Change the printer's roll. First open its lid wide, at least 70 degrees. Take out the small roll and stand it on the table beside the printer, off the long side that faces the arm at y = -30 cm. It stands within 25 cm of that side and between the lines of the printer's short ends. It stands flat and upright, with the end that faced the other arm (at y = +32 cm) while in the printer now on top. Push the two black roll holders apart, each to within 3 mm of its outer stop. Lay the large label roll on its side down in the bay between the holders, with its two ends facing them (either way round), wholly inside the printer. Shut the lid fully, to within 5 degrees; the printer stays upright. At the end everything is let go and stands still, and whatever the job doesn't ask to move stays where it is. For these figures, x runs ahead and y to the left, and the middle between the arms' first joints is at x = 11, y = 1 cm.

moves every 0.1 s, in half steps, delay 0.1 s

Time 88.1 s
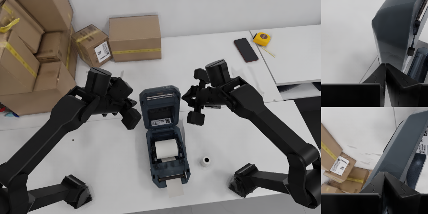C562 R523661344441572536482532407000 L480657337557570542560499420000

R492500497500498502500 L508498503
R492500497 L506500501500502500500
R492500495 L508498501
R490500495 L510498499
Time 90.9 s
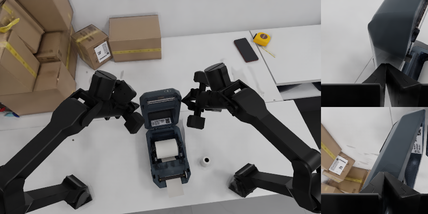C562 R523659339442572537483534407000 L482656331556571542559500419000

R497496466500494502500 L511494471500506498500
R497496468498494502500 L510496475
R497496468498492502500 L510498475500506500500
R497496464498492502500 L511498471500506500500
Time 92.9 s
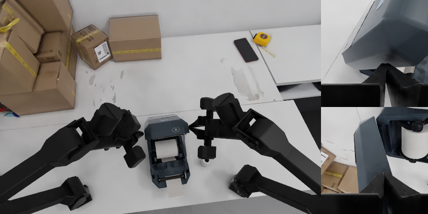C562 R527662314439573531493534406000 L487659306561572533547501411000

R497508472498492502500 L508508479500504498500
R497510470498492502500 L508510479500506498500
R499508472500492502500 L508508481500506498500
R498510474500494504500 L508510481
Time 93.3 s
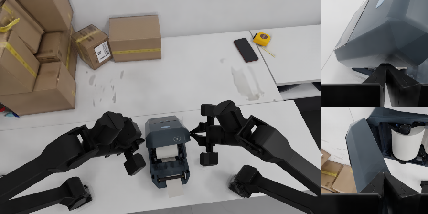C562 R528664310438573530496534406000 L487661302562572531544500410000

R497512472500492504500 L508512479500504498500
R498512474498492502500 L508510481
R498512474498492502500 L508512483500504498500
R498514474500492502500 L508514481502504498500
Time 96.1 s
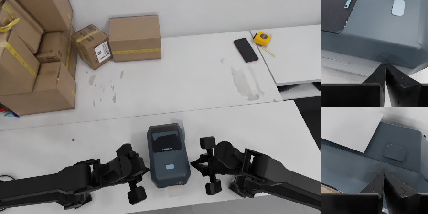C562 R531690291432571519509534406000 L490686284567570524532501405000

R520490502500502498515 L480490496500500500515
R516478503500500500515 L486476499500500500515
R510472501500498500514 L488472499500500500513
R508472505500500500522 L492472501500500500521
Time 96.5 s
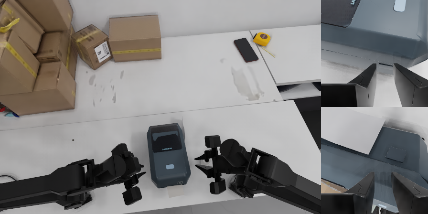C562 R535687292433571520508534406017 L486684284567570524533501406016

R504472504500500500524 L494472503500500500525
R503470508502500500514 L495470506500500498514
R501472508 L495470506
R501470508 L495470508
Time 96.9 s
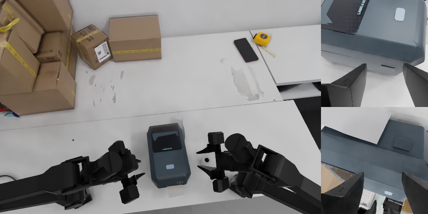C562 R536680294432570521507535406040 L485678284567570524533501406040

R502482504 L495480506
R501482506500502498520 L497480508500500500520
R501478510502504496520 L497476508500500500520
R499472514504506496510 L495472512500500500509
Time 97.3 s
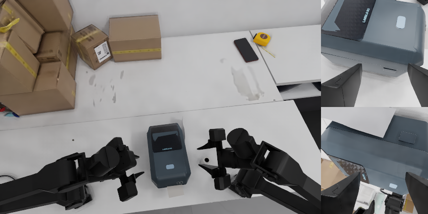C562 R536675295432570521507535406063 L484673286567570524533501406063

R501474514504506496500 L495474512
R501476512504506496500 L497476512
R499486506 L499486506
R500496502 L500496502
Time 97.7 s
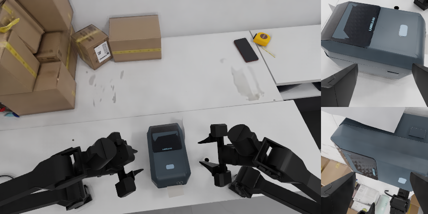C562 R536671297435571526504538407059 L484669288567570524533500406060

hold
hold
hold
hold
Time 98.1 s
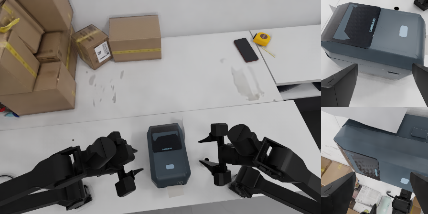C562 R536671297435571527503538407059 L484668288567570524533500406060

hold
hold
hold
hold
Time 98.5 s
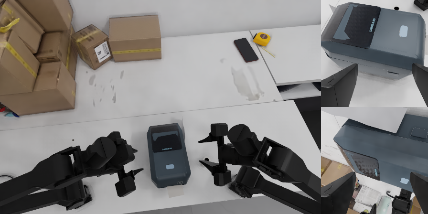C562 R536671297435571527503538407059 L484668288567570524533500406060

hold
hold
hold
hold
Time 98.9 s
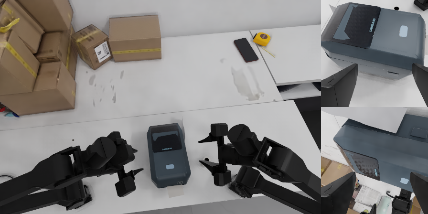C562 R536671297435571527503538407059 L484668288567570524533500406060

hold
hold
hold
hold
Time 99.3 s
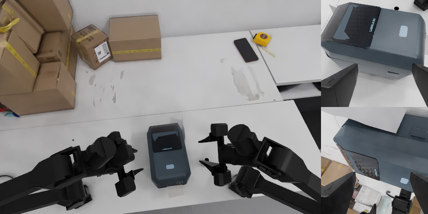C562 R536671297435571527503538407059 L484668288567570524533500406060

done
